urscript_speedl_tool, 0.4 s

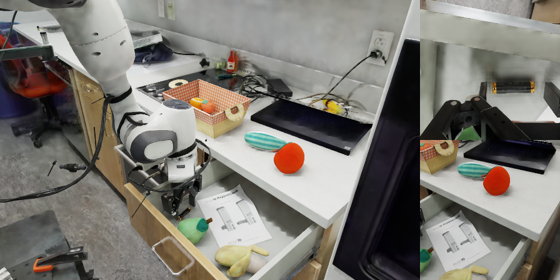R -77 635 662, 0 100 0, 63 0 78, 68. Camera 695, 0 51 86, 100 0 0

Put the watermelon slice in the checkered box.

speedl(in_tool([0.000, 0.000, 0.001, 0.00, 0.00, 0.00]), a=5)
rq_move(59)
